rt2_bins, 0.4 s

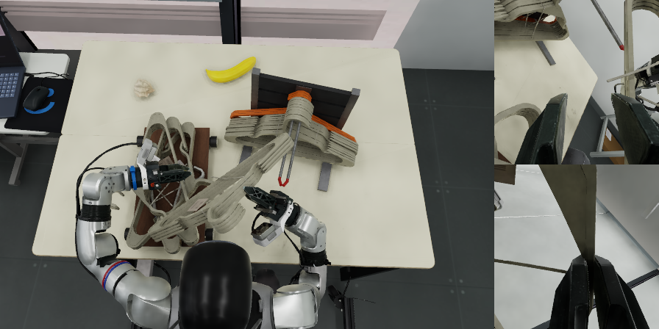R 230 -44 367, 28 79 54, -32 -46 83, 5. L 309 105 263, 22 -95 -20, -60 -30 75, 35. Camera -11 -45 1102, 38 0 -93, 1 -100 0

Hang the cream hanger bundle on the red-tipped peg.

0 103 71 145 142 137 95 255 155 139 111 170 111 178 143
